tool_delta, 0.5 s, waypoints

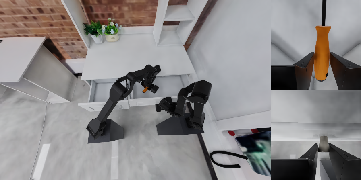R 256 784 247, -3 85 53, 100 -1 8, 15. L 97 707 374, 1 100 1, 77 0 -64, 22. Camera 666, 0 89 45, 100 0 0

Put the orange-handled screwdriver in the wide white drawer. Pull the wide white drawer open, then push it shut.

R500500500500500500493 L503494583500498500493
